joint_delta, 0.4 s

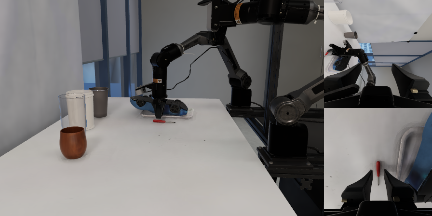R joints 37 129 -99 0 65 39, 370 -54 36, 1 -2 -100, -9 -100 2, 29. L joints -10 39 -40 -82 34 -8, 218 127 397, 73 -69 -3, -1 -5 100, 83. Camera 273 1023 321, 8 -97 -23, -100 -8 0

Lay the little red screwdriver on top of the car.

R500511525500459504499 L500500500500500500501
